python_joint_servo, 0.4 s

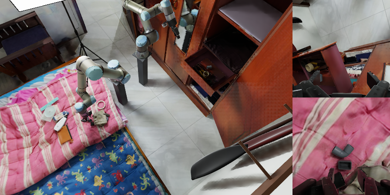R joints -7 -53 122 -160 -90 -108, 77 -710 71, 0 0 -100, -21 98 0, 47. L joints 78 -129 114 -110 -86 -66, 366 286 639, 58 -4 -82, -67 55 -50, 88. Camera 976 -817 1888, -30 33 -89, 75 66 -1
right.servo_j([-0.115, -0.923, 2.133, -2.789, -1.570, -1.883])
right.gripper.move(0.047)
left.servo_j([1.365, -2.259, 1.987, -1.923, -1.499, -1.145])
left.gripper.move(0.088)

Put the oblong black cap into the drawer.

right.servo_j([-0.118, -0.819, 2.125, -2.884, -1.570, -1.845])
left.gripper.move(0.087)
